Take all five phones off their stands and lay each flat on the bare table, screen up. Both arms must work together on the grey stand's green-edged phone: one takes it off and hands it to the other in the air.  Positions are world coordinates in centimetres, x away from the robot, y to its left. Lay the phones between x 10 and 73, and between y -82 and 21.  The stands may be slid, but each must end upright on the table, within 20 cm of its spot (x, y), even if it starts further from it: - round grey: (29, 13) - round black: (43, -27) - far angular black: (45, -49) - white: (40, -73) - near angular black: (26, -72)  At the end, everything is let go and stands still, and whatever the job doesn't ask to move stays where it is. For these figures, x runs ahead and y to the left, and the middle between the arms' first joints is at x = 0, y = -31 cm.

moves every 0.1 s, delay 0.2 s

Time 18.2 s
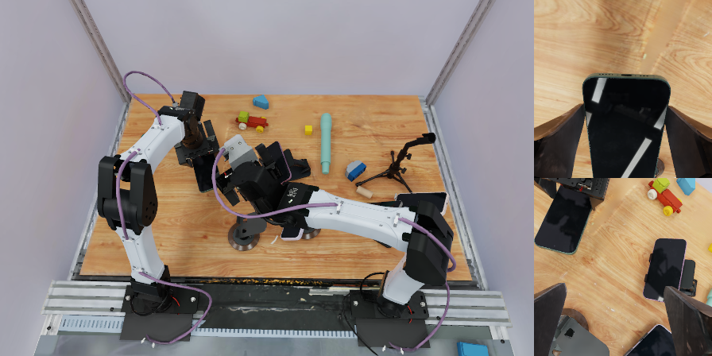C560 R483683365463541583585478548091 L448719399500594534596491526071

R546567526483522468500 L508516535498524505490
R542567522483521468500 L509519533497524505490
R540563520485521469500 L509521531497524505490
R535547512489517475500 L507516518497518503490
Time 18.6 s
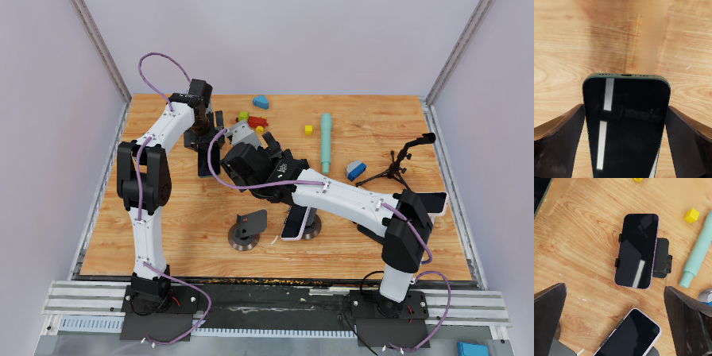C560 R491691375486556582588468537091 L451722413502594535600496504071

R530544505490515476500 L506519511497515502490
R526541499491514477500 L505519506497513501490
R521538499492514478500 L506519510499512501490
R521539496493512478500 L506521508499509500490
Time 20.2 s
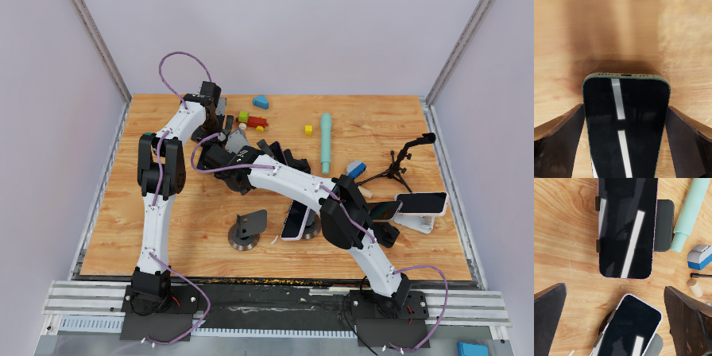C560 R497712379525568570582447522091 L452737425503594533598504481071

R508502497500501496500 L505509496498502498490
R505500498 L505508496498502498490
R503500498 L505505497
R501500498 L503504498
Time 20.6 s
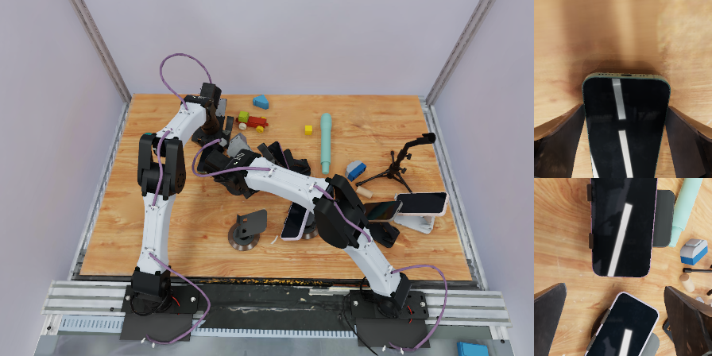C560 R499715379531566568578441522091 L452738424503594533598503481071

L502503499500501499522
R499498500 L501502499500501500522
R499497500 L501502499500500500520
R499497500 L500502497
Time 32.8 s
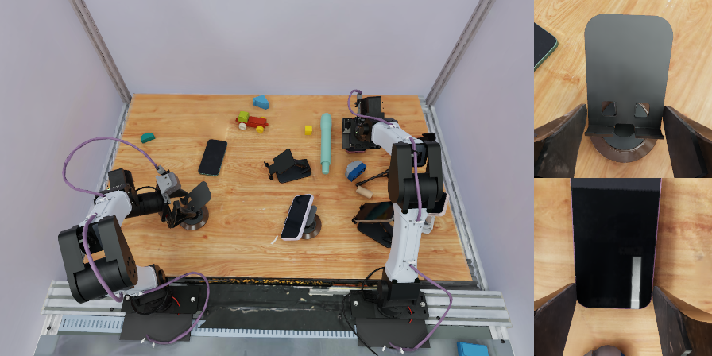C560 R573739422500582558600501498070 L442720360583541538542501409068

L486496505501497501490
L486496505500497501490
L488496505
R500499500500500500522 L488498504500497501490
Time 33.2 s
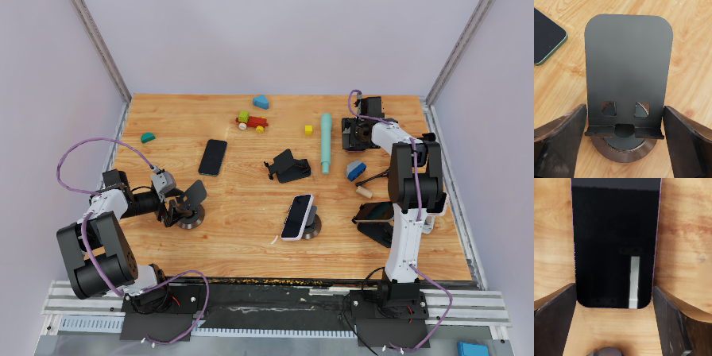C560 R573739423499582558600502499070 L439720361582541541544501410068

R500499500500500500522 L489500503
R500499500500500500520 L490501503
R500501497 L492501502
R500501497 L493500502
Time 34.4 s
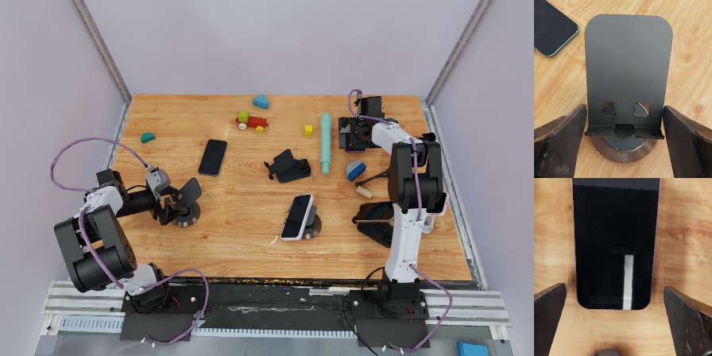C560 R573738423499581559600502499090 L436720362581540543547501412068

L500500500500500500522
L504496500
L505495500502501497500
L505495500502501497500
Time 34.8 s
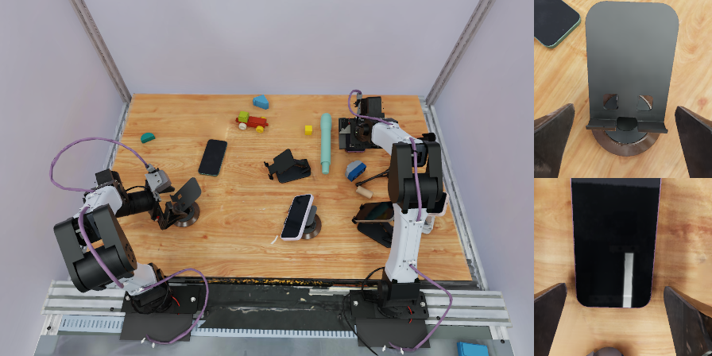C560 R573739422499582558600502499090 L434721362579544543547502412091

L505495501502501497500
L505495500502500497500
L504495500502500497500
L503496500501500497500
L503497499
L503499499
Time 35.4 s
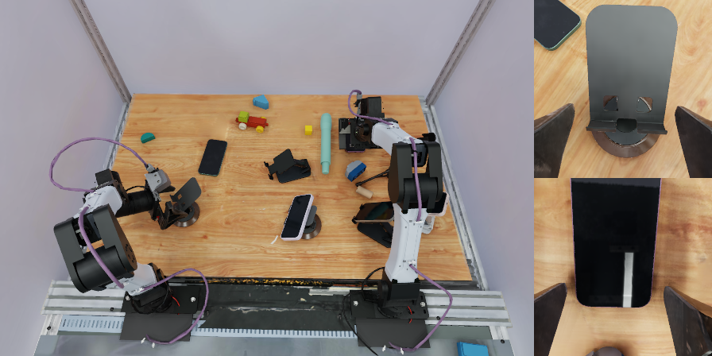C560 R573739422499582558600502499090 L434720362579543544547502412091

hold
hold
hold
hold
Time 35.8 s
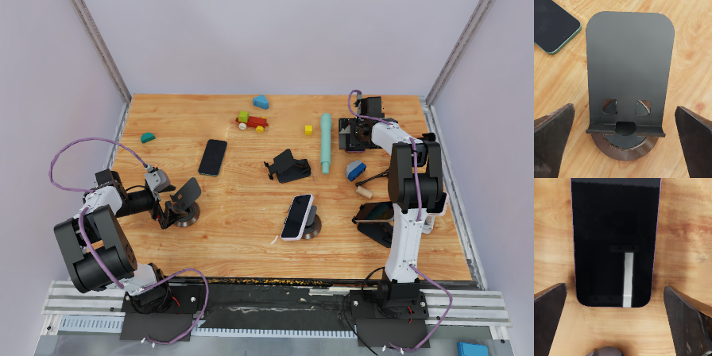C560 R573739422499582558600502499090 L435720362580541544547502412091

hold
hold
hold
R500489500 L491496496
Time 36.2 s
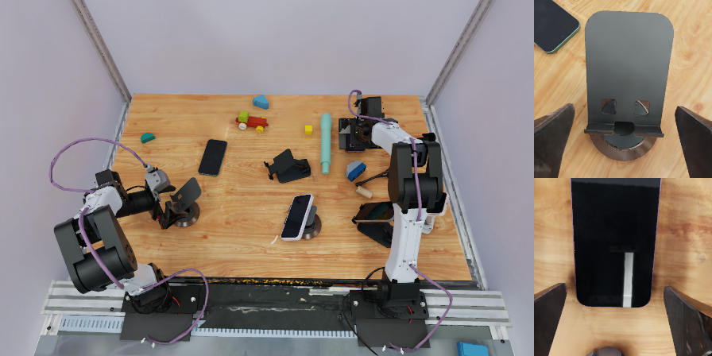C560 R573739422499582558600502499090 L435720362580541544548501412091

R500478500 L483491492500500502500
R500464498500499499500 L476481487
R500450498500497498500 L472473485
R499443492500494496500 L478469478498503500500
R497444486498492495500 L485467472495504499500
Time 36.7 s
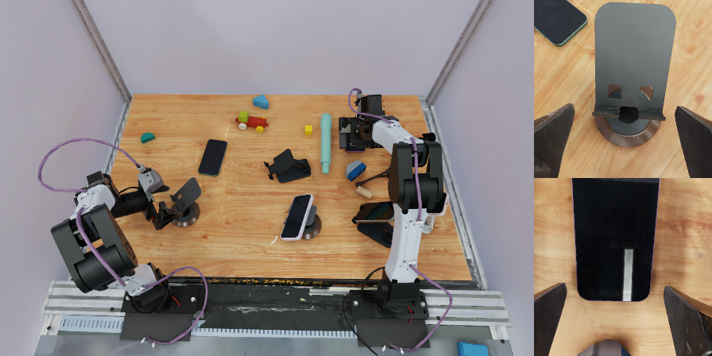C560 R573736422499583556600501500090 L430716361578541546550503413091

R491453477495489493500 L502467467490503499500
R486460472493487491500 L514467466487503499500
R481467467492485490500 L528472467484501500500
R477468464492484489500 L533474470482500502500
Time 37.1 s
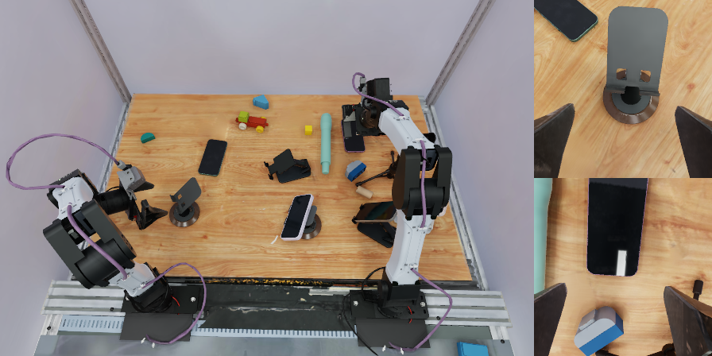C560 R573719420499582557600497506090 L424707357578541547551502414091

R480468462493484488500 L538480474480498501500
R485467461494485488500 L538486477478496500500
R491469459494486489500 L534492482477493500500
R494471457494486490500 L532496486477492500500
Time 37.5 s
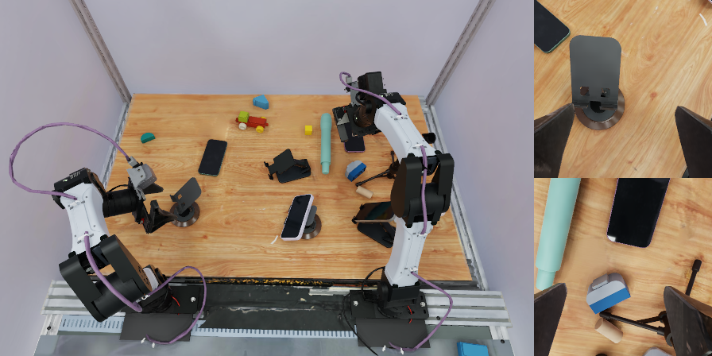C560 R566710411497586551597490522090 L435697349578546542549496413091

R497475455494486490500 L531499490478490501500
R499479453494486491500 L530500494479489501500
R502484450493486491500 L531501500480487502500
R505488449492486491500 L531502506481486502500
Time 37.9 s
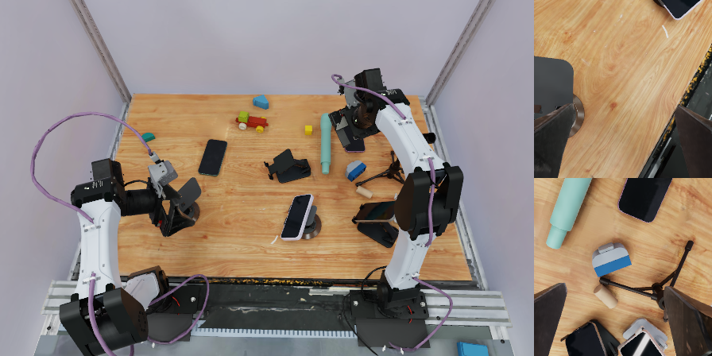C560 R563700400497587548592484536090 L449693342579551533548481414091

R508489450492486492500 L532505515483485502500
R510490451492486492500 L533507522485484502500
R513491452492486493500 L533509528488483502500
R515492452491485494500 L534510532489483502500
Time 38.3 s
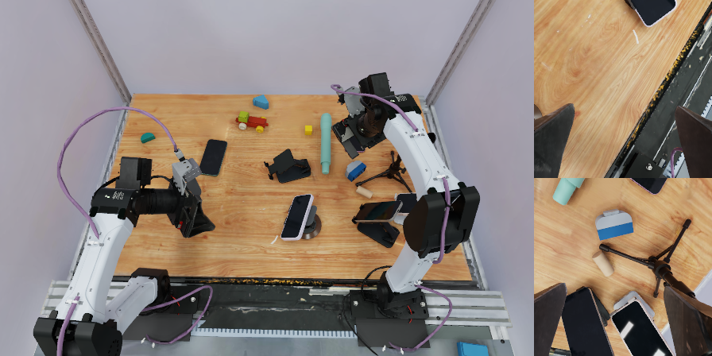C560 R564693387496589545586480547090 L461692338579556525550467420091

R518494453491485495500 L534512535491483502500
R520496454490485496500 L535511537493483502500
R524497455490485496500 L535511538494483501500
R524498455490485497500 L536511538495484500500
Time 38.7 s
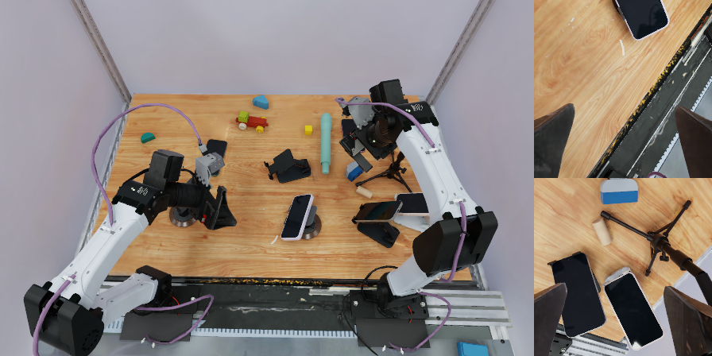C560 R568687374495590542577477559090 L474696341576561521555455430091

R525500456489484497500 L536510540496484498500
R526502456489484498500 L537510541497485497500
R527506458488483498500 L538510541498485496500
R528509460488482499500 L539509542499486496500
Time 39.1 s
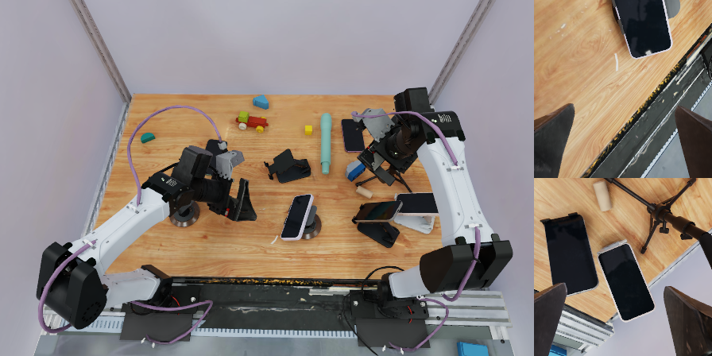C560 R577683363494592538569476568090 L484703345573566518562447443091

R529516464487481500500 L541507542499486495500
R529521469487481500500 L541506543499486495500
R527530477488481501500 L542505543500486494500
R523533485489481502500 L540504542501487494500
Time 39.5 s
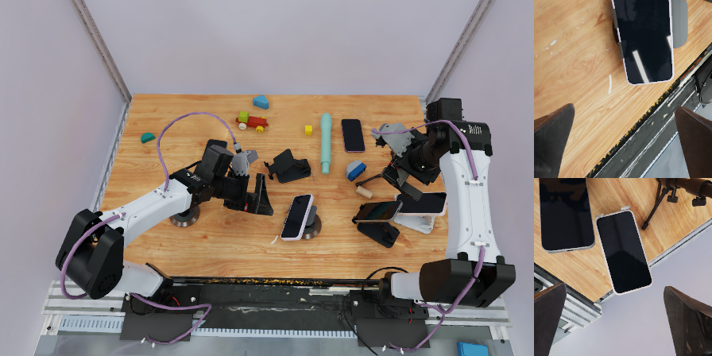C560 R588683352492594532560479577090 L494711351572567517566440455091

R515528491492484502500 L532500537503489495500
R511524499494486503500 L528498535504490495500
R508523504495488503500 L524496532504491495500
R509523507495491503500 L524497531504491496500
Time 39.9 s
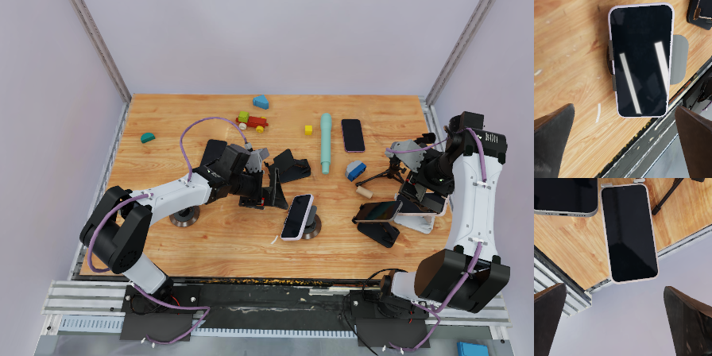C560 R596689347490597523550485585090 L504717356572567517568435466091

R508523508495493503500 L522498528504492497500
R505519506495495503500 L518496525505493498500
R503517505496496504500 L516495525506494498500
R502516504496496504500 L514495524507494498500
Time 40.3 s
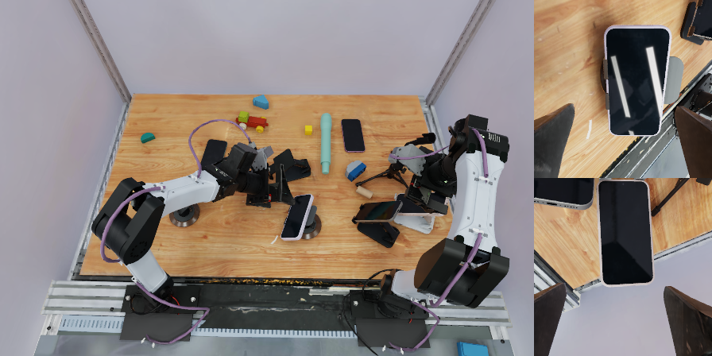C560 R600693348489597521543486589090 L509719359573566517568432472091

R502517504495497504500 L515497524507494498500
R502518504495497504500 L514498523506495498500
R503518503495497504500 L515498524506495499500
R502516502495498504500 L513496523506495499500
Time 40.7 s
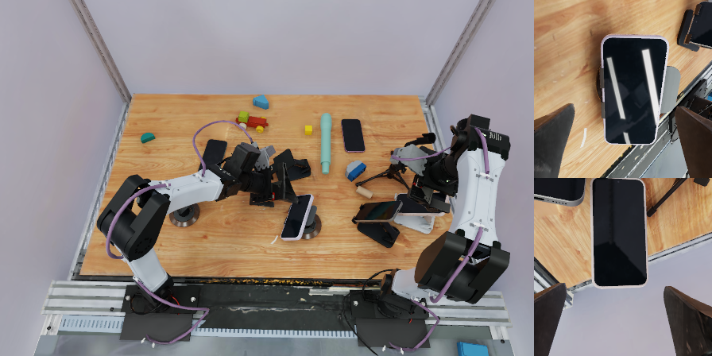C560 R602695350488597520540486591090 L511720360574565518567431475091

R500514500496499504500 L511494522507496499500
R497513500496499504500 L509493520508496499500
R496512499496500504500 L508493519508496499500
R496511498496500505500 L508493519508496499500
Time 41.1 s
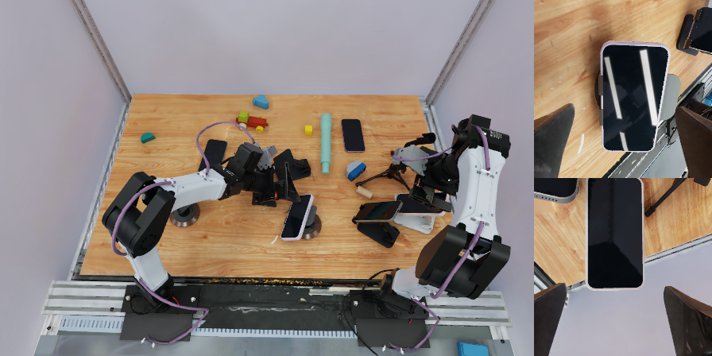C560 R603696351488597519538487592090 L512721361574565518567430477091

R496511498495500505500 L508494519508496499500
R496510498496500504500 L507494517507497500500
R497507497497500503500 L504496512505498500500
R498503497 L502498506503499500500
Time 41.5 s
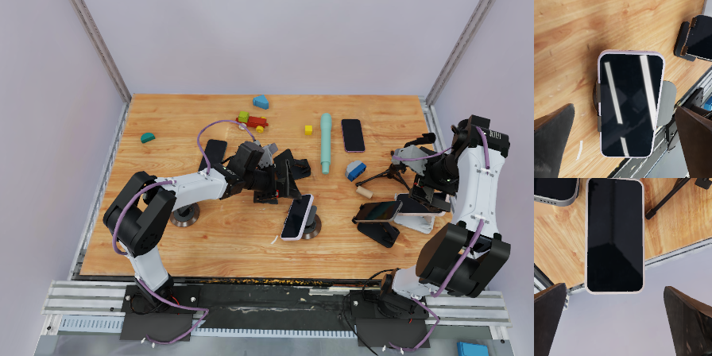C560 R603698351486597518538489592090 L514720364574564521567430476091

R499500498
L499502499
L499502498
L499502498
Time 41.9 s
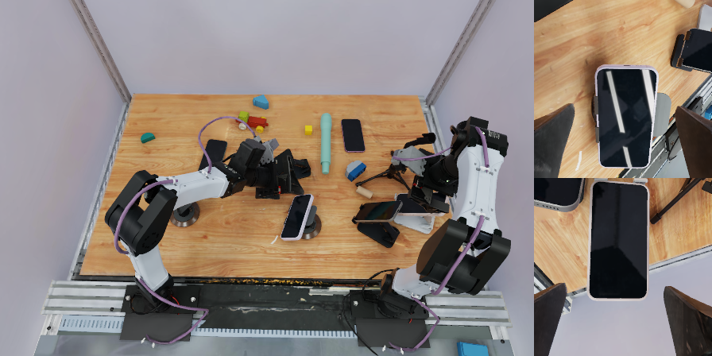C560 R602699351484597516538491592090 L515719366574563525567431474091

L499502498
L499502498
L499502498
L499502498
L499502498
L499502498
R503507501501499499500 L508509498500500502500
R507514503 L516516499
R510522504502498499500 L523522500
R513523508504497498500 L526520505502499501500
R512523509505497498500 L524510510504497499500
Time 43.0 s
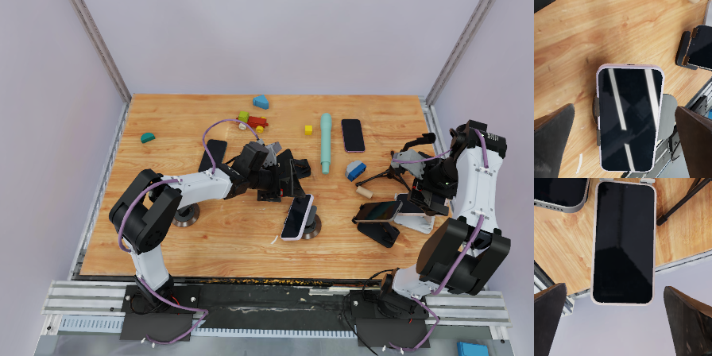C560 R603702349483598514538493592090 L517723364573565523569432474091

R510521509505498499500 L521502513504496498500
R508516509504498499500 L514500509503496498500
R507513509504499499500 L508499508502496499500
R505508508503499499500 L504498506501497499496
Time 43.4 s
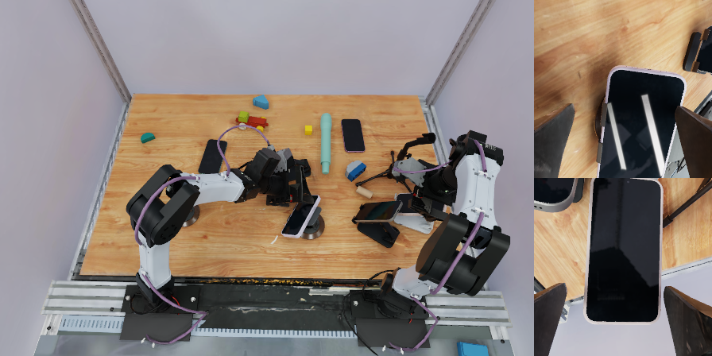C560 R606710349483597515537492593090 L523728364573565522568433472091

R503505506 L503498505501497500500
R502502505501499500496 L503498505501497500493
R501502504 L502498505501497500495
R501502504501500500493 L502498504500498500493
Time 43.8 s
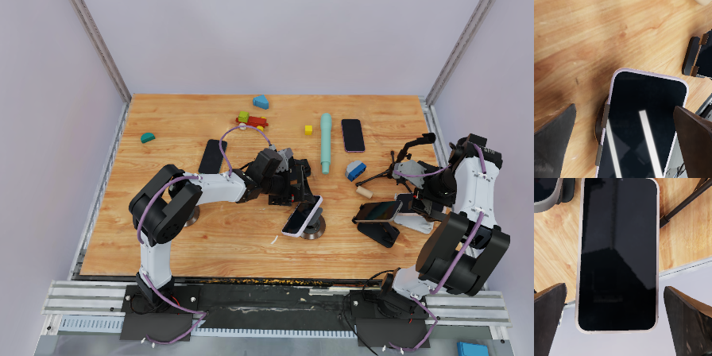C560 R607712350484597517536490593090 L524729365573564523568433472087

R501502504501500500495 L502498503
R501502503500500500493 L501498502500499499468
R500502502 L500498501500499499470
R500502501500500500468 L500498500500500499479
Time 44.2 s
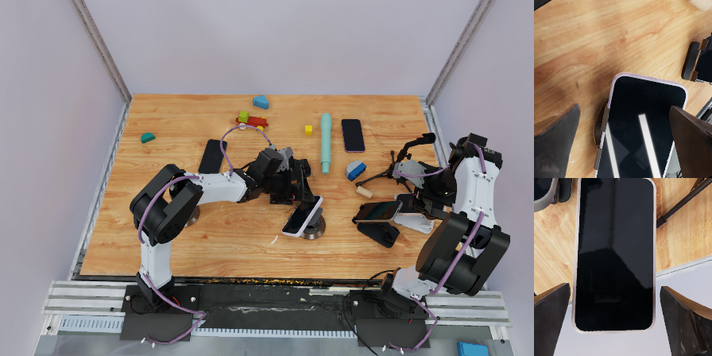C560 R607712351484597518536489593083 L524729366572565525569433473076

R500500500500500500471
R500499500500500500477
R499499499500500500477
R499499499500500500477 L503495498
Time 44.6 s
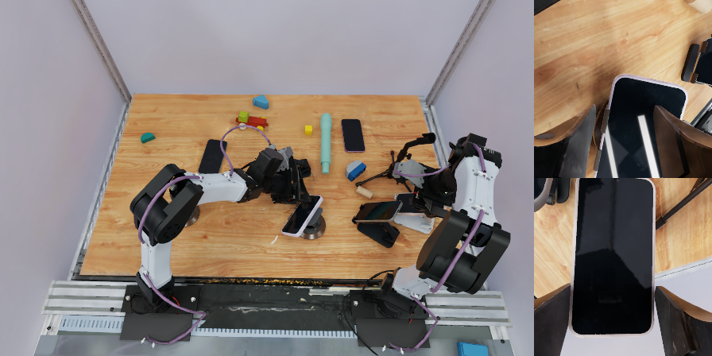C560 R607712351484597518536489593074 L525729366572564526569433474051

L506492497
R503496498 L509487496
R506493496 L513481495
R511488494 L512476495501500502500
R516483493 L510469495501500504500
R516476493501500500490 L504463497503500507500
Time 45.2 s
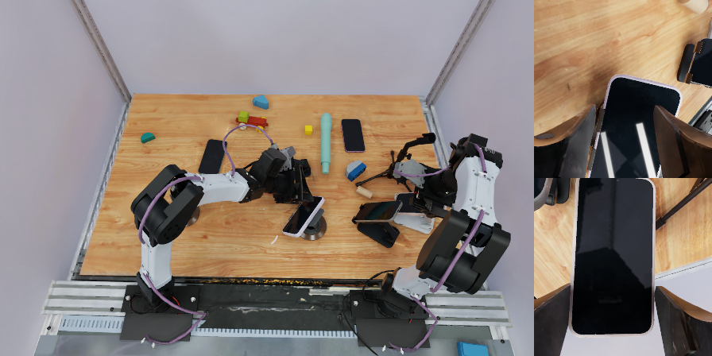C560 R608712351483597518536489593074 L527727366572565526570433473051

R514472493501499502490 L496462499503499511500
R508474495501499503490 L490471499503499510500
R500478497501498505490 L489483498502500508500
R495483498501497506490 L488495495501500507500
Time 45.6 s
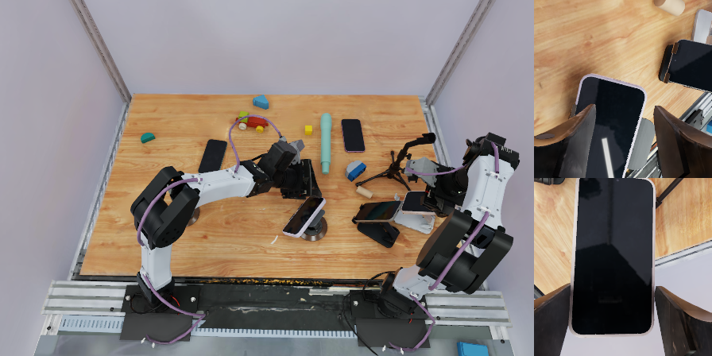C560 R613707349484597520538487592074 L531718365570566527571436472051

R493485499501498506490 L490500495500501506500
R495485500502499506490 L493497496501501504500
R495485500502499505490 L495495497502501502500
R496486500502499505490 L496493499
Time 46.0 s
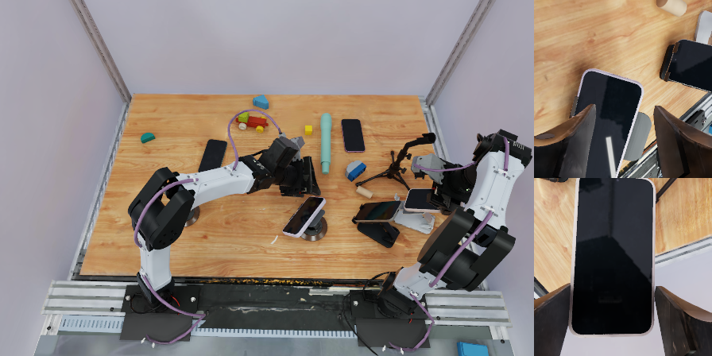C560 R613703349479596521537488592074 L529716365566570527575440473051

R496489500501499503490 L498492500
R497492500 L499494500
R497493500
R498493501
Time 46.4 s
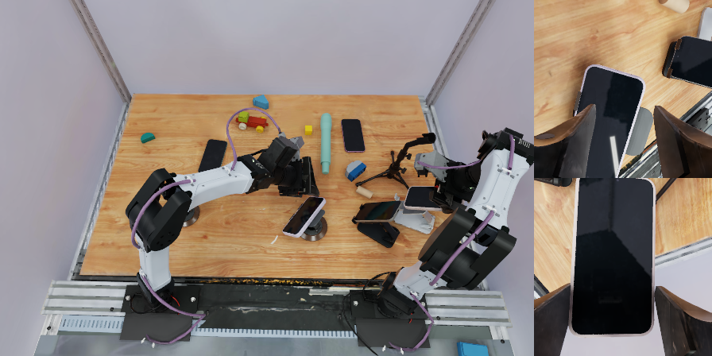C560 R612700349477595522538488592074 L528715365566570528575441471051

R498493501 L500502500
R499494501 L500502500
R499497501 L500502500
hold
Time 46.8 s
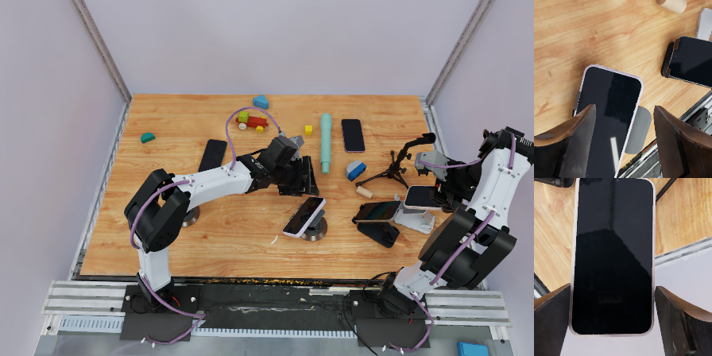C560 R612699349476595522537488592074 L528714365566570528575441471051

hold
L500502499
hold
hold
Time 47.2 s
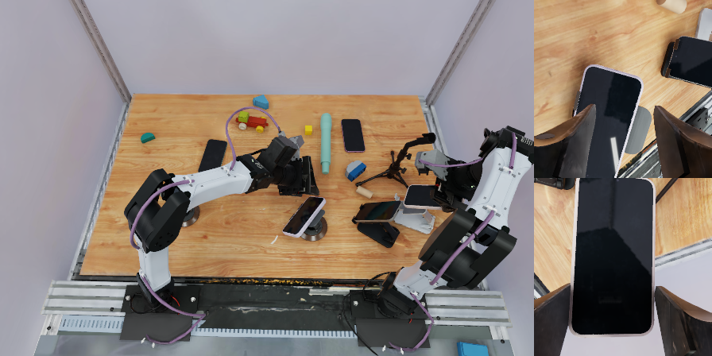C560 R612699349475594522537488592074 L528714365566570528575441471051

hold
R507492502503504499490 L491498496497504500540
R513483503506508498490 L482494492495508500540
R520472507510513496490 L470491486493514499529
R522466509511516495490 L461487480492518498500
R522464513511519494490 L458494472491522498500
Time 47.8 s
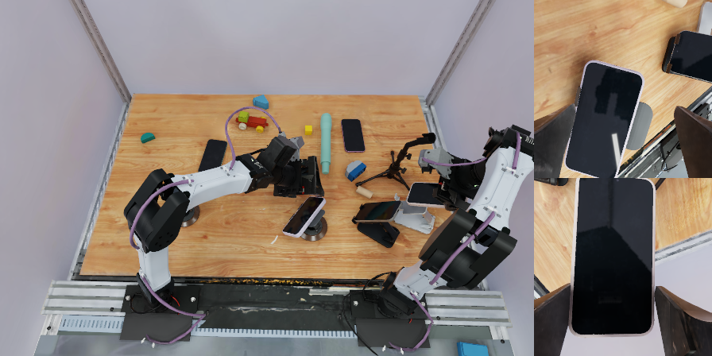C560 R614696350478594526540485590074 L527714364566571525574441469090

R522462517512521493490 L459503464489525498500
R522463522511523493490 L468516457488526498500
R524465526511524493490 L474524454488526498500
R526467532511525492490 L482524458489522497500
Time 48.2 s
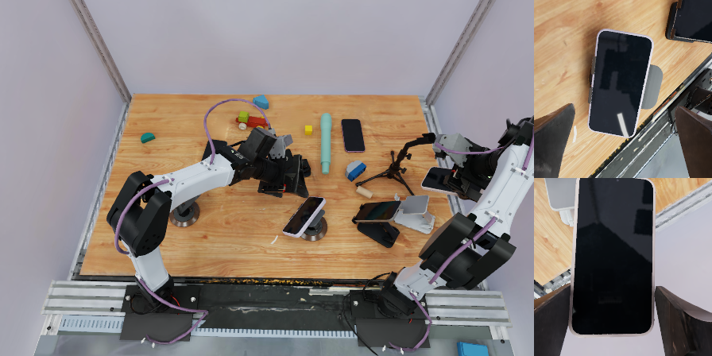C560 R620685353487592538552474581074 L516711360571570510568437461091

R526470536510525491490 L488520464491519496500
R522470541510525492490 L493512477493513496500
R520468543511525492490 L495508485494508497500
R517466544512525494490 L496506491495505498500
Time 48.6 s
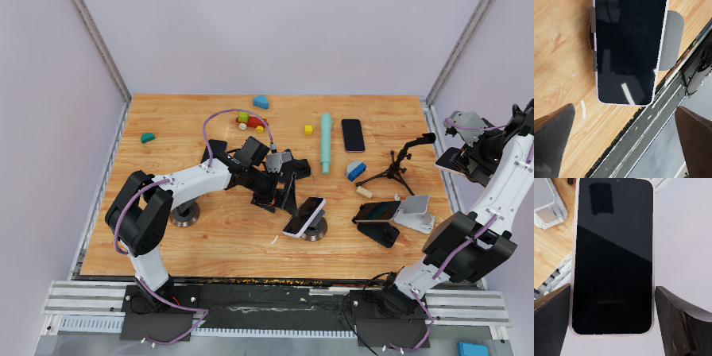C560 R626676360500589546565465567074 L511717350571570492559434454091

R514465544513525496490 L495507492494503499500
R511466545514524499490 L495507493494502499500
R507469545515524501490 L495508493494502500500
R504478545514524504490 L496507494495502500500
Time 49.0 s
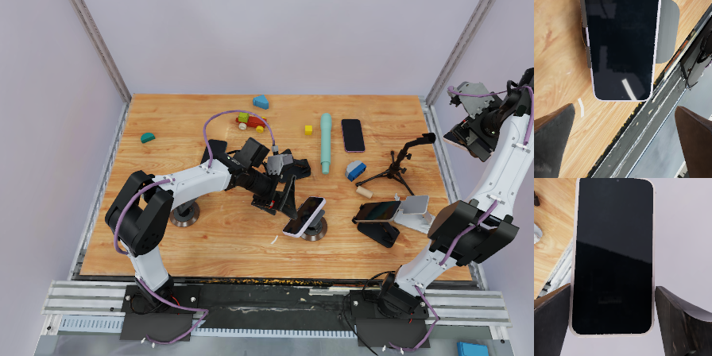C560 R629668373512585552575458551074 L511717348572568488556433451091

R502485545514525505490 L498506496496501500500
R502493547514525506490 L498504497
R503498548514526506490 L498502498
R502502549515526504490
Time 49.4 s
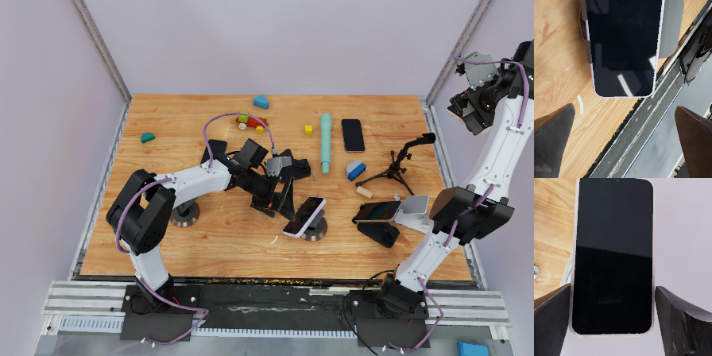C560 R630663387517580558585458532074 L510718347573567485554430453091

R502503551516526503490
R499506549517526501490
R498509549517526501490
R496513548516526500490
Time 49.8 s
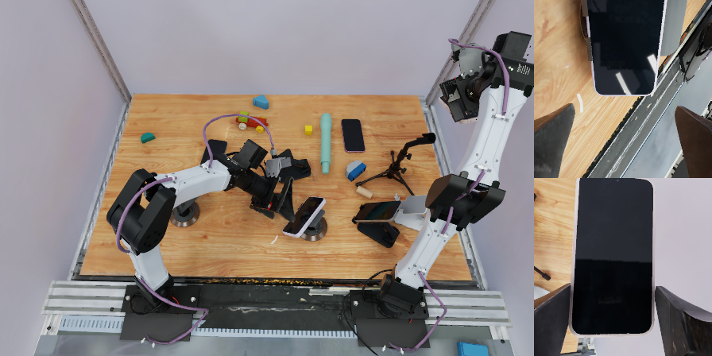C560 R628669398521579557593465514074 L509719347573567484554430454091

R495514547517526500490
R494516545517526499490
R493519542518526499490
R492518541518526498490
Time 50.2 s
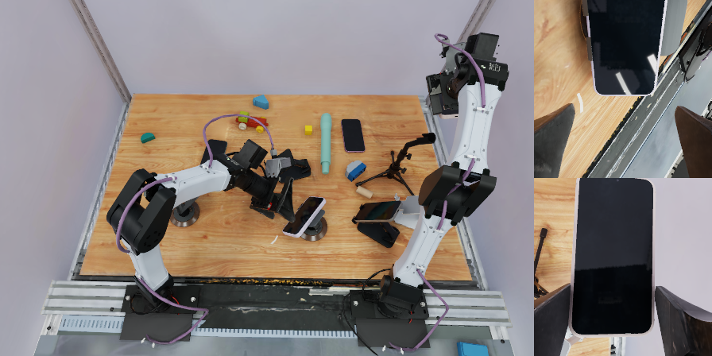C560 R623677408528578556595469495074 L509719347573567484554430454091

R492518541519525498490
R491516540520525498490
R491518539520525498490
R490520537520525498490
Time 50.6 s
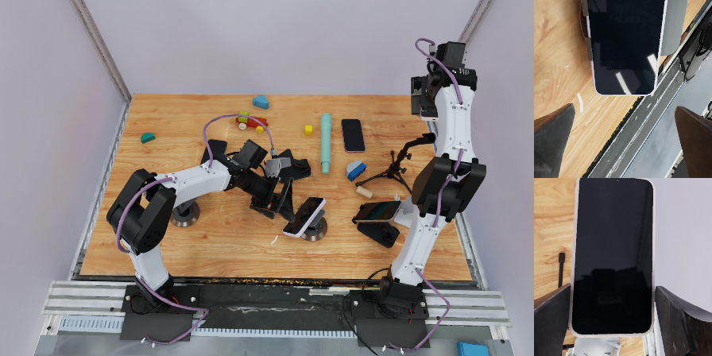C560 R618689415535577554594473478074 L509719347573567484554430454091

R490520537521525497490
R489521535521524497490
R490521535521524497490
R490520534522524497490
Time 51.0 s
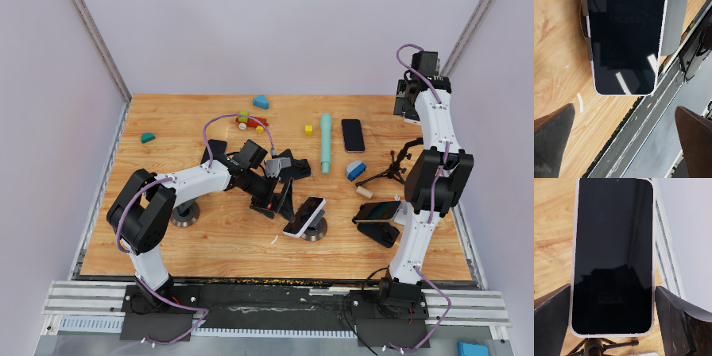C560 R612700422542574552589477461074 L509719347573567484554430454091

R491521532522524497490
R491523530522523497490
R492523529522523497490
R494524528523522498490
